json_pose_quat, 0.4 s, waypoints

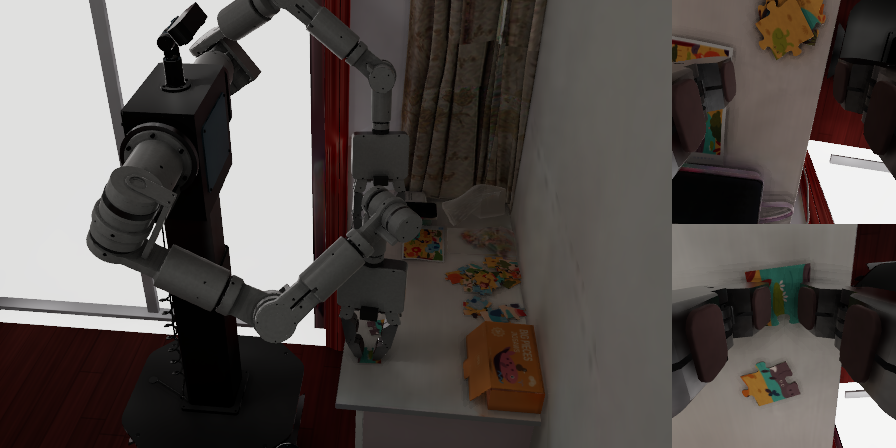R 483 -250 10, -2 2 -100, -99 11 2, 35. L 479 172 83, 3 -22 -97, -99 -13 0, 101. Camera 539 -1560 1284, -9 82 -56, 99 10 0
{"right": {"position": [0.483, -0.250, 0.010], "rotation": [0.001, -0.667, 0.745, 0.013], "gripper": 0.035}, "left": {"position": [0.479, 0.172, 0.083], "rotation": [0.076, 0.748, -0.654, 0.084], "gripper": 0.101}}

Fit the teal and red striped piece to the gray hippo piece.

{"right": {"position": [0.481, -0.252, 0.010], "rotation": [0.001, -0.741, 0.672, 0.011]}}
